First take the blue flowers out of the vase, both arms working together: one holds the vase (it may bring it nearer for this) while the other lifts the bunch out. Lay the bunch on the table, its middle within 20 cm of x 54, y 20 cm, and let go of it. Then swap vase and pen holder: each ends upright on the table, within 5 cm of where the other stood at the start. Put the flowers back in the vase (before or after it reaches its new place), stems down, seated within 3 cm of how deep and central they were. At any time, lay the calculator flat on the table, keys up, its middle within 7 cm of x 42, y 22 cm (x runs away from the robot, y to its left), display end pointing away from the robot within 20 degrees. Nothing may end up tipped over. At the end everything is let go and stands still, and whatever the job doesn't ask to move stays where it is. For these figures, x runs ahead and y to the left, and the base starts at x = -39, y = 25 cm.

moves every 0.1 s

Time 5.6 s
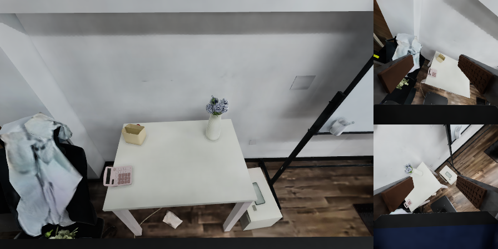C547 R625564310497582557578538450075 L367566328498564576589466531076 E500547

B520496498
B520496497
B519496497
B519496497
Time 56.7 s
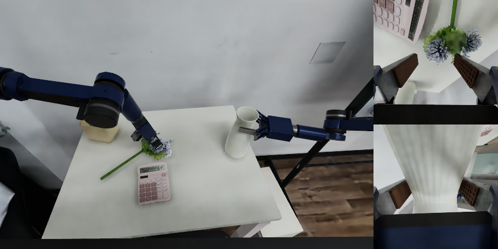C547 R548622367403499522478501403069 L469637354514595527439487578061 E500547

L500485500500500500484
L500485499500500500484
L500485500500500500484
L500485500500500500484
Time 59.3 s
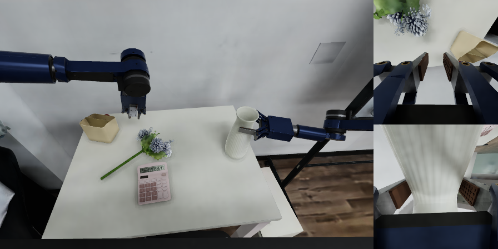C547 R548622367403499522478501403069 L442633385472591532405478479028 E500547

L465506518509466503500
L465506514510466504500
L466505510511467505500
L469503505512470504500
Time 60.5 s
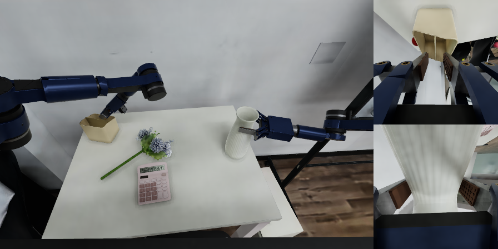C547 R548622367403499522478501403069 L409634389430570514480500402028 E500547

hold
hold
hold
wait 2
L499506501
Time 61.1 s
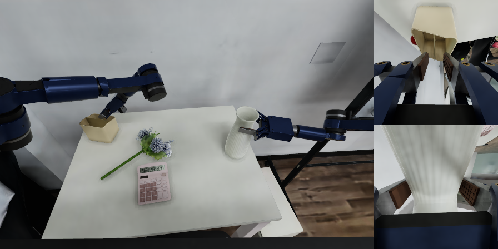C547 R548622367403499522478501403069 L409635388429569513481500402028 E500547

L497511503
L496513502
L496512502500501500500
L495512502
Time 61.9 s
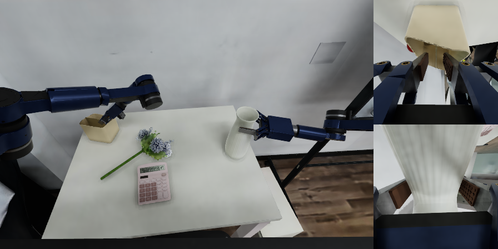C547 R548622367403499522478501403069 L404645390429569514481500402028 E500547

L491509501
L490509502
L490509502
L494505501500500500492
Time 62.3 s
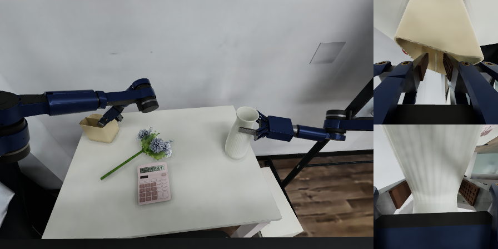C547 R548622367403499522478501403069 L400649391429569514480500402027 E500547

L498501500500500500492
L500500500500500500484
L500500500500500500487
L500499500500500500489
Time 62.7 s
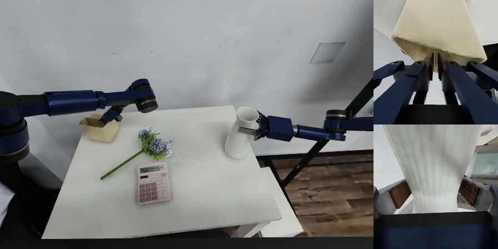C547 R548622367403499522478501403069 L400649391429569514481500402005 E500547

L500499500500500500494
hold
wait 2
L500494500
L500487500
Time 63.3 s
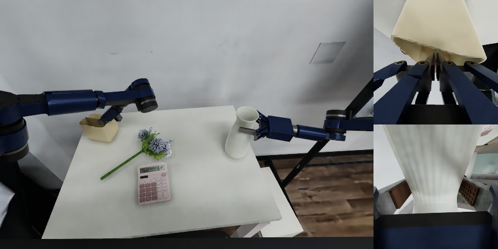C547 R548622367403499522478501403069 L400648391429569514481500402002 E500547

L500485501
L500485501
L500485500
L500484501
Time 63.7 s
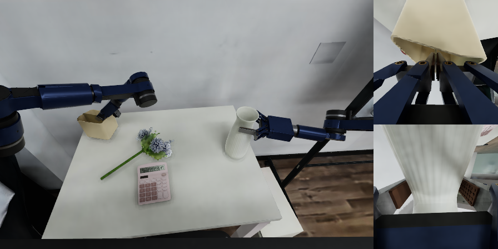C547 R548622367403499522478501403069 L400642391429569514480500402002 E500547

L500485501
L500489500
L500489500
L500487500
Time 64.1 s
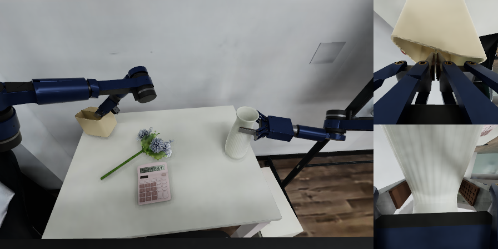C547 R548622367403499522478501403069 L400637391429569514481500402002 E500547

L500487501
L500492501
L500497500
hold
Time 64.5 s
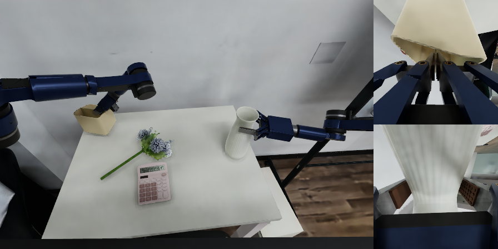C547 R548622367403499522478501403069 L400634391429569514481500402002 E500547

hold
hold
L504501503499503499499
L517503511499510498499
L534506521499518496499
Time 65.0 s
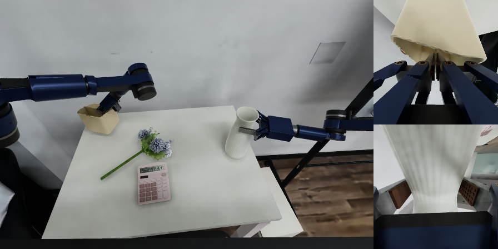C547 R548622367403499522478501403069 L405635395433571521470500405002 E500547

L553507527498527495499
L570507530498534495499
L586505528498539496499
L600501522499543497499
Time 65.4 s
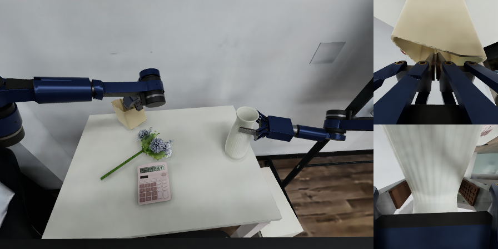C547 R548622367403499522478501403069 L438638407457576549425500434002 E500547

L610496513500546498499
L614492501502546499499
L613488489504545499499
L606486479504543500499
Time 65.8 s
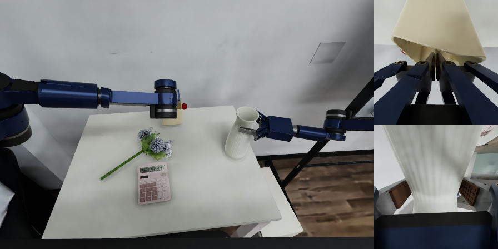C547 R548622367403499522478501403069 L486635407500575566400502498002 E500547

L593484472505538501499
L576485471506531500499
L556488474505523500499
L531493483503513500499
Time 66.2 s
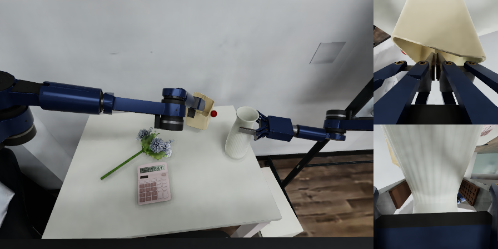C547 R548622367403499522478501403069 L515630396528570566408501539002 E500547

L511497494501504500499
L502499499
hold
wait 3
L503504503
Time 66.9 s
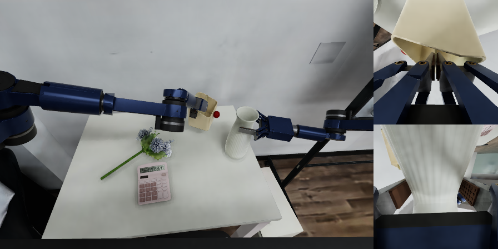C547 R548622367403499522478501403069 L517629396529569566408500540002 E500547

L505509505
L506511505
L507511505
L507511505
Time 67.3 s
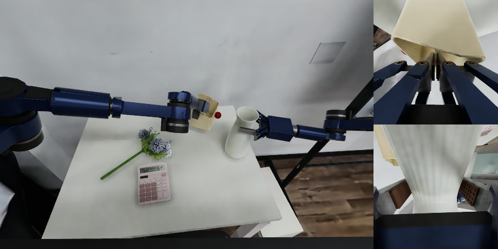C547 R548622367403499522478501403069 L520634398529569566408500540002 E500547

L507511505
L507511504
L506510504
L506510504
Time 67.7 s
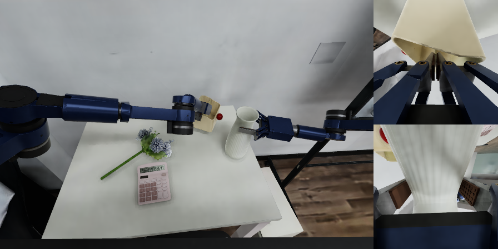C547 R548622367403499522478501403069 L522638400529569566408500540002 E500547

L506511505
L506511505
L506510504
L504510502
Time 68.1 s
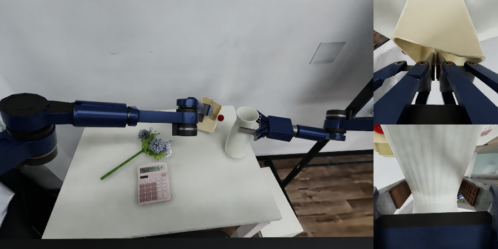C547 R548622367403499522478501403069 L525642403529569566408500540002 E500547

L502510500
L500509500
L500508500
L500508500
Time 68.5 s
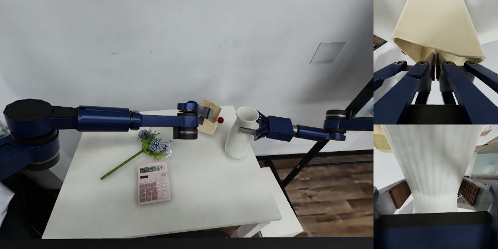C547 R548622367403499522478501403069 L525646403529569566408500540002 E500547

L500508499
L500507499500500500525
L500505500500500500525
L500502500500500500520
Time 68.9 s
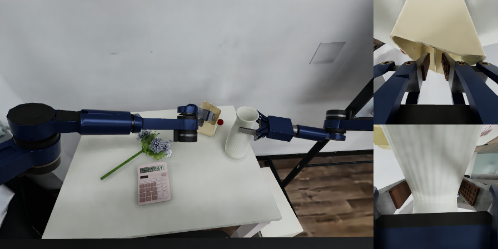C547 R548622367403499522478501403069 L525649403529569566409500540024 E500547

hold
hold
hold
L499494497
L497489495
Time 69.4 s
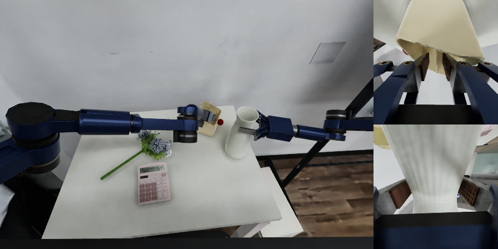C547 R548622367403499522478501403069 L525649401529570566409500541025 E500547

L497486495
L497486495
L497486495
L497487496
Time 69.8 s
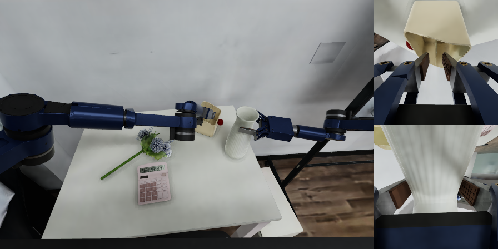C547 R548622367403499522478501403069 L524642399529569566409500541025 E500547

L498486495
L498487495
L498487496500500500540
L498487497500500500540
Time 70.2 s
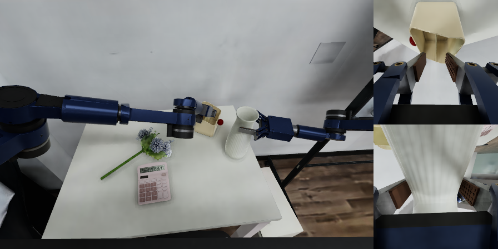C547 R548622367403499522478501403069 L523637397529569566409500541046 E500547

L499486498500500500539
L499486499500500500520
L500491500500500500508
L500497501
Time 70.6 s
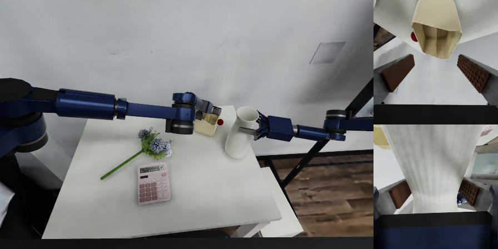C547 R548622367403499522478501403069 L523633397529570566409500541074 E500547

hold
hold
L496499498500501501500
L485499494498502505500
L470500489495504509500
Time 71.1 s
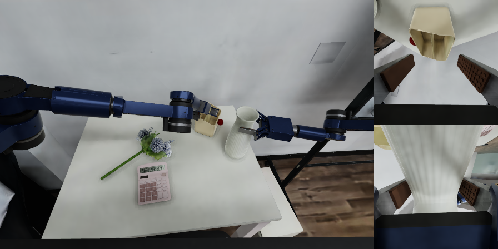C547 R548622367403499522478501403069 L518633394527573563410496543074 E500547

L458500481493507512500
L447499472491509514500
L440498461489512515500
L437497454488514516500
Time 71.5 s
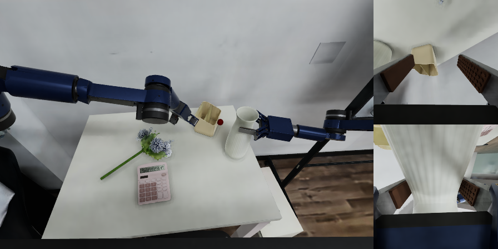C547 R548622367403499522478501403069 L495634379518586547421485559074 E500547

L436497448488514516500
L441496446488514513500
L450495450489513511500
L459495459492510509500
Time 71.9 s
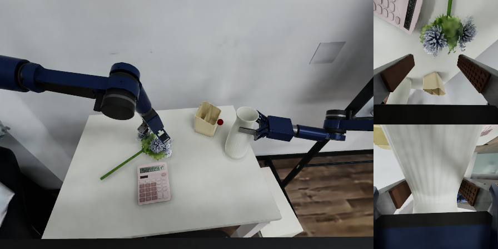C547 R548622367403499522478501403069 L472633357508595529438482577074 E500547

L477497476495506504500
L492498492
L498499499
hold
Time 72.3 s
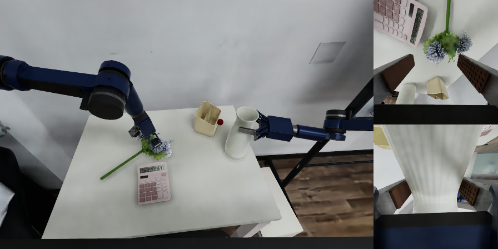C547 R548622367403499522478501403069 L468632353507597525442483579074 E500547

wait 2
L501505501
L501511502
L501514503
L501513503
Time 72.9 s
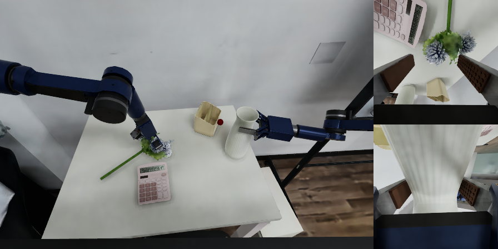C547 R548622367403499522478501403069 L468637354507597525442484579074 E500547

L501513502
L501514503
L501514503
L501511502
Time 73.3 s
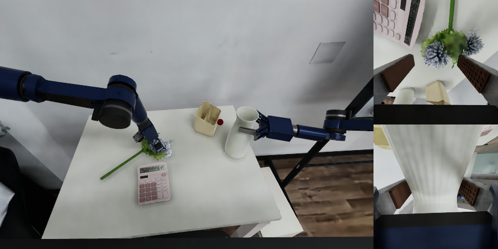C547 R548622367403499522478501403069 L469642355507597525442484579074 E500547

L501511502
L501513503
L501514503
L500514503
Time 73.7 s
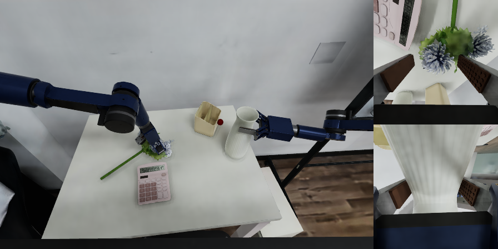C547 R548622367403499522478501403069 L469648357507597525442484579074 E500547

L500513502
L500507501500500500492
L500502500500500500492
L500500500500500500484
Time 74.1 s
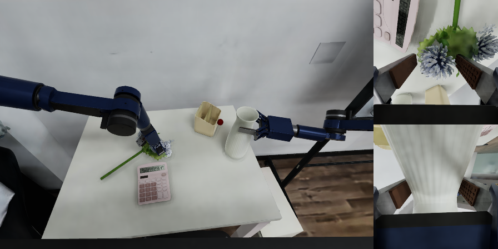C547 R548622367403499522478501403069 L469651357507597525442484579065 E500547

L500499500500500500484
L500499500500500500484
L500500500500500500484
L500500500500500501484
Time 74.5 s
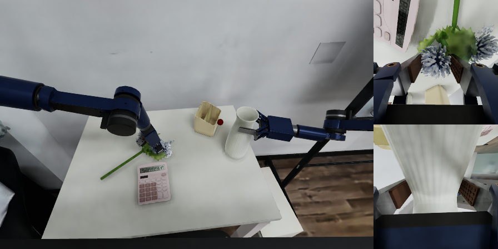C547 R548622367403499522478501403069 L469651357507597525442483579045 E500547

L500499500500500500484
L501499500500500500492
L500500500500500500492
L500494500500500500492
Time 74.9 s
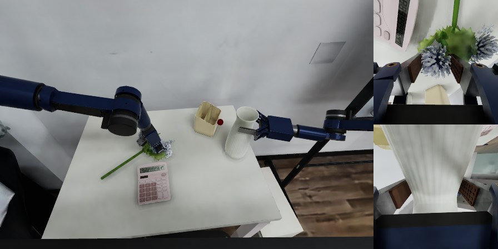C547 R548622367403499522478501403069 L469650357507597525442483579045 E500547

L499487500
L501485500
L501485501
L500487501
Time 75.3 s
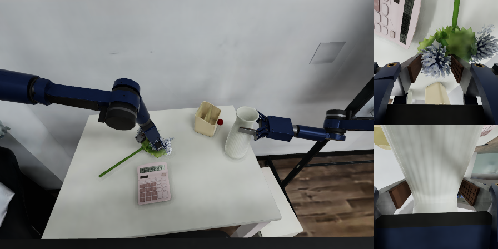C547 R548622367403499522478501403069 L469645357507597525442483579045 E500547

R500493500 L500487501
R500488499 L500485500
R501487498 L501486500
R501488496 L501486501
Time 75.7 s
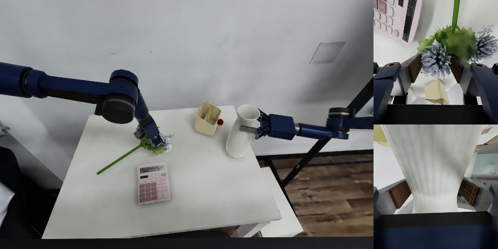C547 R548619366403500523477501403069 L469639357507597525442483579045 E500547

R501489493 L500485501
R501490492 L500486500
R501491491 L500486500
R501491490 L501485501
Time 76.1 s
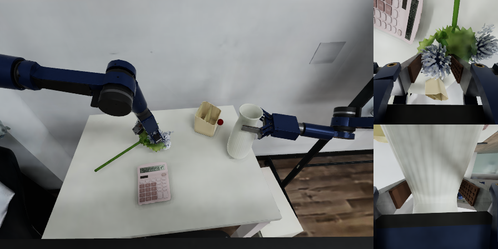C547 R548616363403500523477501403069 L469634357507597525442484579045 E500547

R501491490 L501485501
R502493490 L500487500
R501496495 L500492500
L500495500
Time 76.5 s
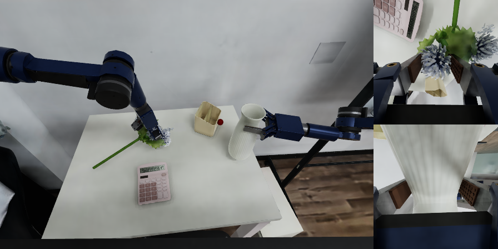C547 R549613359403500523477501403069 L469629357507597525442483579045 E500547

L501497500
L501497500
L500497500
L500498500
